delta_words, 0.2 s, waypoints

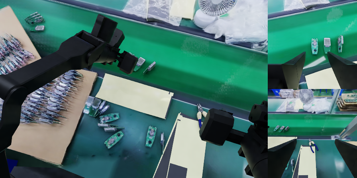R 235 379 101, 24 65 72, 95 -1 -32, 86. L -54 570 396, 33 79 51, 84 0 -54, 50. Camera 654, 0 91 41, 100 0 0

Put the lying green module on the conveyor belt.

R right 0 tipaway 0 L left 7 up 7 near 9 tipaway 0 open 2
